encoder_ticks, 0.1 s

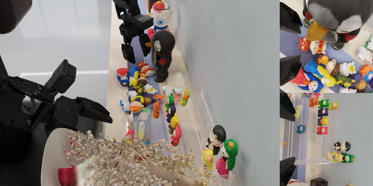R joints 58 -9 -4 -145 -7 27 4, 269 -226 179, 81 13 -57, 16 -99 0, 82. L joints 4 52 -26 -123 10 72 -23, 308 301 49, 23 -7 -97, -74 -66 -13, 53. Camera 336 -638 681, -2 75 -66, 100 3 0
2706,1942,2000,397,1973,2350,2093,82,2088,2636,1753,646,2163,2868,1791,53

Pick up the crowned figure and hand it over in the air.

2706,1942,2000,397,1973,2350,2093,82,2082,2632,1745,661,2160,2857,1790,52
